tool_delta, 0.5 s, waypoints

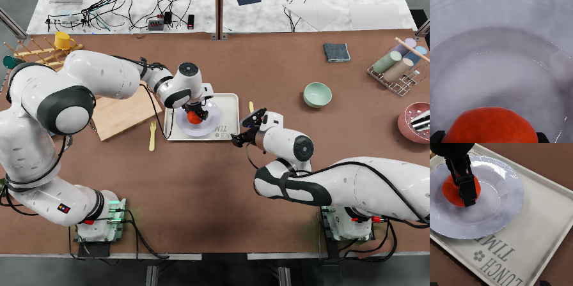R 93 846 378, -40 76 51, 79 0 62, 80. L -107 997 521, -1 100 -1, 86 0 -51, 71. Camera 1040, -1 93 36, 100 1 0

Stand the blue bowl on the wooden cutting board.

R500500500500500500499 L509503507500502501519
